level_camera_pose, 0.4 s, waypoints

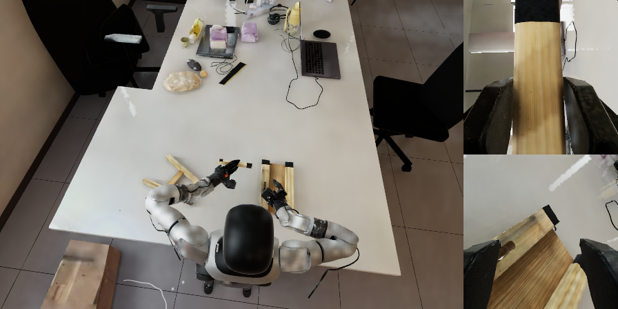R 174 931 422, -25 37 89, 61 -66 44, 48. L 47 901 501, 77 2 63, -2 100 -1, 26. Camera 1057, 2 86 52, 100 -3 0
R543733356475537589561434544048 L512725375577502563498600499026

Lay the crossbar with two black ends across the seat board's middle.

R544729357465525590537415538047 L518725375577502564498600500000
